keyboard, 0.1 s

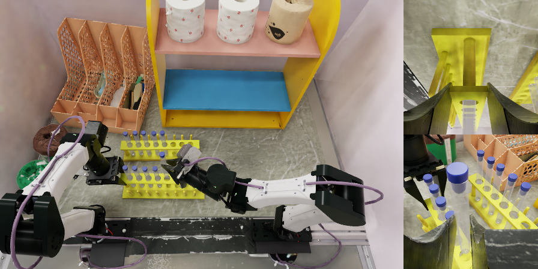R -80 736 342, -85 1 52, 52 -1 85, 13. L -238 864 345, 13 99 0, 0 0 100, 37. Camera 942, 3 85 52, 100 -4 0

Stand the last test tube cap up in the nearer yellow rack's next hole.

R> a1 x13 L> x19
